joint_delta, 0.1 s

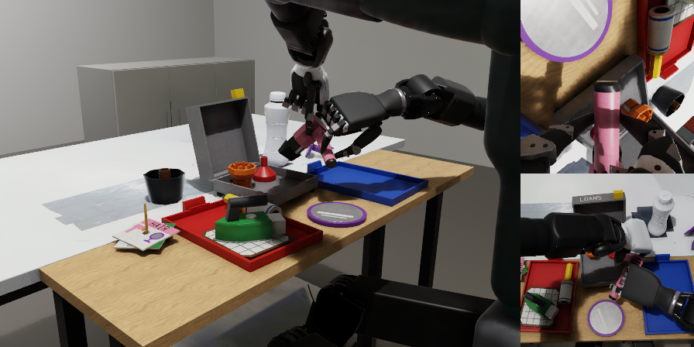R joints -38 -34 45 -24 -62 -9 27, 393 -8 101, 46 45 -76, 20 79 58, 20, tips 20 73 204, 16 114 201, 3 69 135, -20 76 137, -43 84 138. L joints -103 21 -106 12 -4 1 -19, 463 -47 133, -5 9 -99, 45 -89 -11, 41, tips 6 82 186, 9 144 182, 20 97 133, 42 104 129, 65 111 125. Camera -164 746 349, 67 -68 -29, -72 -70 0

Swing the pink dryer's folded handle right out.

R493495507498502507497480t500500500i500500500l500500500 L500501499500504504505459t500500500i500500500l500500500
